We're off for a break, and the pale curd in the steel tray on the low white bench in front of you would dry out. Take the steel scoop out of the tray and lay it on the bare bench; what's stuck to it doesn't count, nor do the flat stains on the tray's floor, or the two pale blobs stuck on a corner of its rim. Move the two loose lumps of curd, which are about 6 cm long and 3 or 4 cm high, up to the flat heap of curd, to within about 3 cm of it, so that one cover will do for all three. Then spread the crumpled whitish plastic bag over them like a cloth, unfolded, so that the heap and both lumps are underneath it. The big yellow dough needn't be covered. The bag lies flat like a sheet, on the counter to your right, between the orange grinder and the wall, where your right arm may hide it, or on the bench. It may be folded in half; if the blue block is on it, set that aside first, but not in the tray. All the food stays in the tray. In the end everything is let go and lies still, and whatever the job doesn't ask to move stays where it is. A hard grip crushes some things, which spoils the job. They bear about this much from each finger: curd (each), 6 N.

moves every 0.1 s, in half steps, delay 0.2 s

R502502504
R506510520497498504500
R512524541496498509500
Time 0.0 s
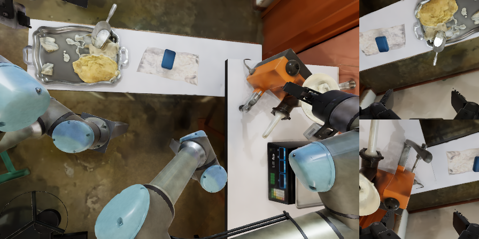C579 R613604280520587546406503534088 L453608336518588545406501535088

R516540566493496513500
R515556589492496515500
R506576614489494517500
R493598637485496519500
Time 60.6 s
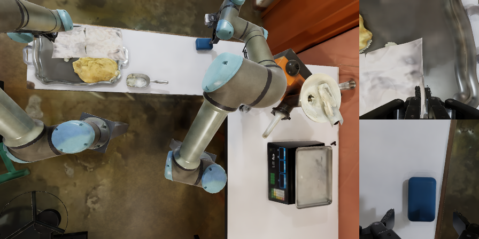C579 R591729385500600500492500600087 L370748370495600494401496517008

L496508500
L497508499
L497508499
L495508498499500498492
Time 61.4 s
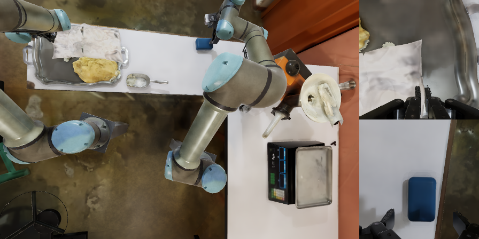C579 R591729385500600500492500600087 L369749370498600494401499516008

L497506499
L497506499
L499506498
L499506498
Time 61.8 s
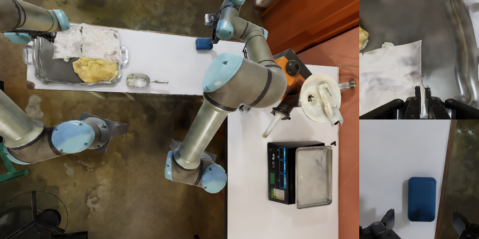C579 R591729385500600500492500600087 L368750370499600495401500516008

L499504498
L499504498
L499504498
L499504498
L499504498
L499504498
L499504498
L499504498
L499504498
L499504498499500498514
L499504498499500498508
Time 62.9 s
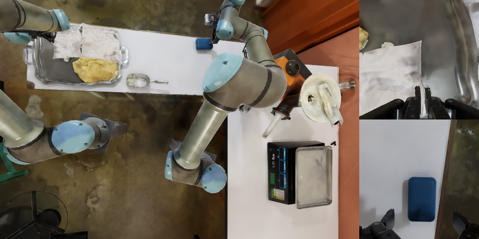C579 R591729385500600500492500600087 L368750370499600494401500516008

L499504498499500498508
hold
hold
hold
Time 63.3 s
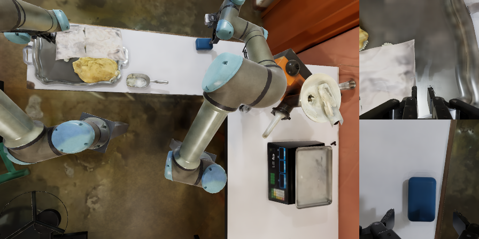C579 R591729385500600500492500600087 L368751369500600494401501516016

hold
hold
hold
hold
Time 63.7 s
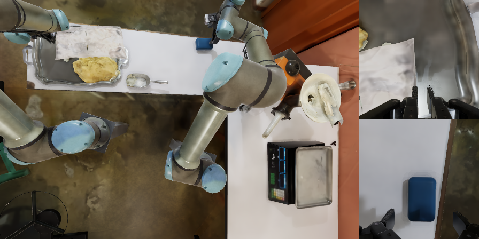C579 R591729385500600500492500600087 L368751369500600494401501516016

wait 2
L500500500500500500511
L500500500500500500511
L500500500500500500511
hold
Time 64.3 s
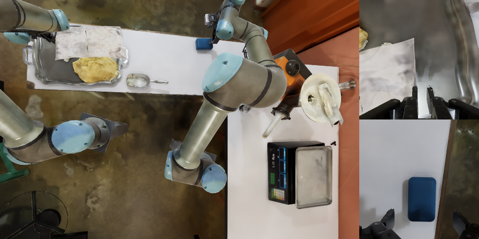C579 R591729385500600500492500600087 L368751369500600494401501516021

hold
hold
hold
hold
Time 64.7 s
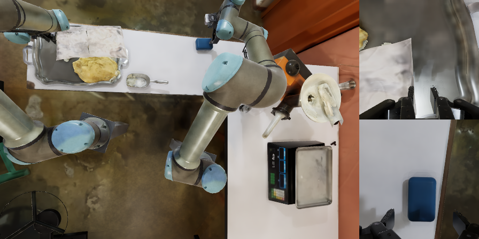C579 R591729385500600500492500600087 L368751369500600494401501516027

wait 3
L500488500500500500507
L498476501500500500507
L498464501501500502507
L496462500
L497462499
L497464499
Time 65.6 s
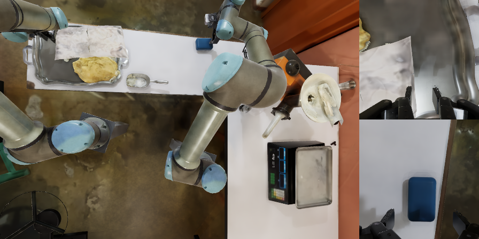C579 R591729385500600500492500600087 L368747370500600494401501516034

L497464499
L497474499
L496474500500500500508
L493472499500500500508
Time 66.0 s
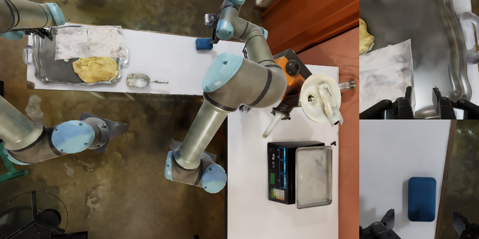C579 R591729385500600500492500600087 L367741370500600494401501516034

L489464501500500500508
L490462503
L490464503
L489464501
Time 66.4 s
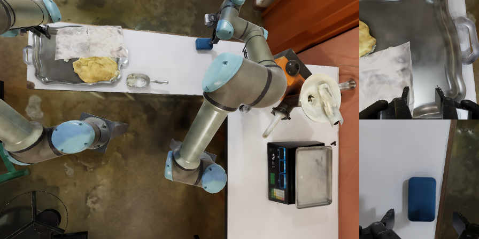C579 R591729385500600500492500600087 L366737369500600494401501516043

L489464501
L492472502
L492472502500500500507
L492472502500500500507
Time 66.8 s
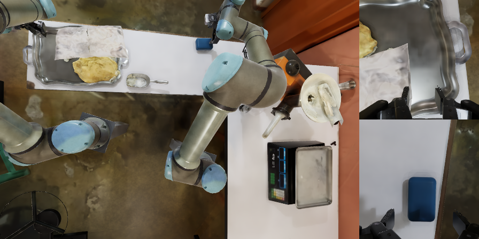C579 R591729385500600500492500600087 L365730369500600494401501516043

L489464501500500500507
L489464501
L489464501
L490462503
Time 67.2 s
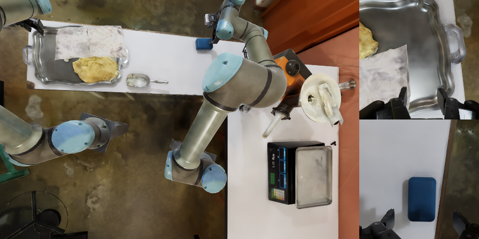C579 R591729385500600500492500600087 L363726369500600493401501516050

L489464501
L492472502
L496486500
L499494503
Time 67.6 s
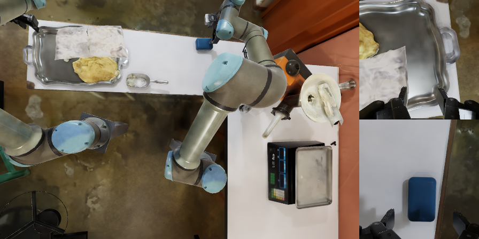C579 R591729385500600500492500600087 L362721369500600493401501516050

L500496500
L500496500
hold
hold
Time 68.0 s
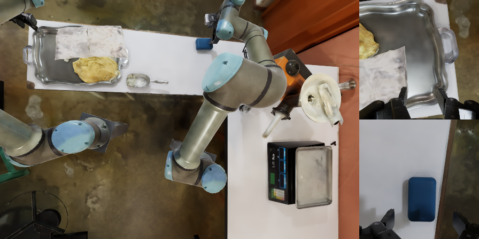C579 R591729385500600500492500600087 L361720370500600494401501516050

hold
hold
hold
hold
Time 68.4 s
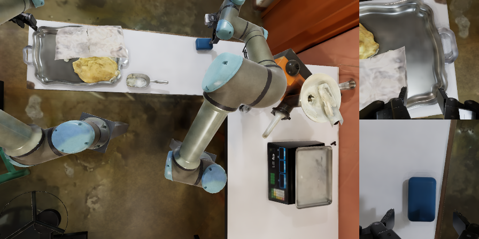C579 R591729385500600500492500600087 L361719369500600494401501516050

hold
hold
hold
hold
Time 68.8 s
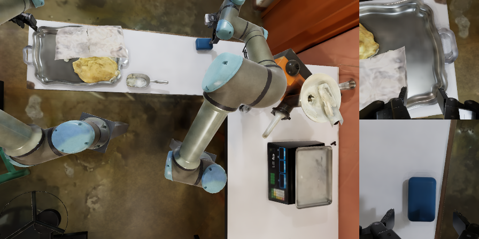C579 R591729385500600500492500600087 L361719369500600494401501516050

hold
hold
hold
hold
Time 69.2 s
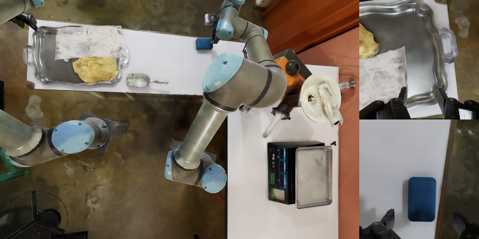C579 R591729385500600500492500600087 L361719369500600494401501516050

done
